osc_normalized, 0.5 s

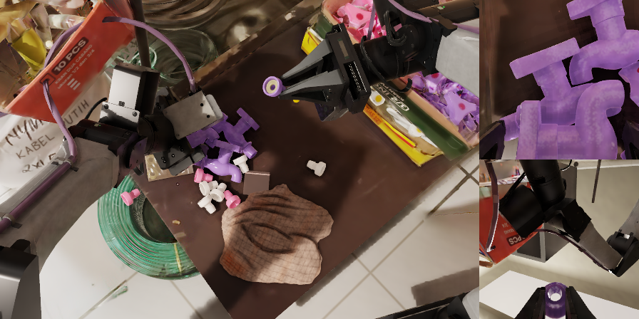R 363 -129 242, -1 100 -9, -100 -1 2, 12. L 419 3 38, 26 -53 -81, -96 -24 -15, 77. Camera 132 4 753, 28 -9 -95, -26 -97 2

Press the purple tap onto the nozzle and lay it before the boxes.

[0.000, 0.000, 0.000, 0.000, 0.000, 0.000, 1.00, -0.028, -0.001, -0.011, 0.002, 0.007, 0.006, 0.27]
